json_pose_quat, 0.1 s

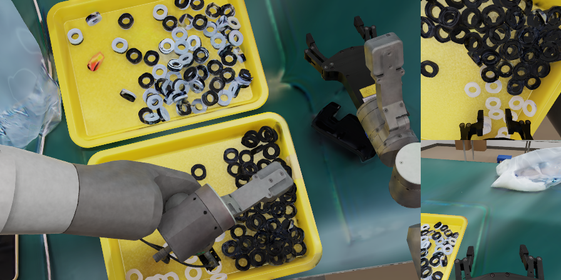R 465 -245 141, 95 11 -28, 12 -99 3, 70. L 217 25 40, 0 0 -100, -92 -39 0, 33. Camera 122 27 1098, 23 -5 -97, -22 -97 0
{"right": {"position": [0.465, -0.245, 0.141], "rotation": [0.026, -0.798, -0.058, -0.599], "gripper": 0.070}, "left": {"position": [0.217, 0.025, 0.040], "rotation": [0.002, 0.834, -0.551, -0.001], "gripper": 0.033}}

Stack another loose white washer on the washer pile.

{"left": {"position": [0.219, 0.024, 0.040], "rotation": [0.002, 0.835, -0.550, -0.001], "gripper": 0.032}}
